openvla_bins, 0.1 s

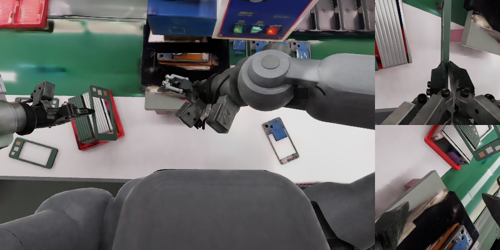R -42 -66 630, -58 2 81, -71 -50 -50, 87. L -267 -37 663, 42 -13 90, 86 -26 -44, 6. Camera 880, 0 -18 -98

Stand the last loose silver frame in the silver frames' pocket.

142 128 132 115 133 146 255 110 125 137 123 107 125 0
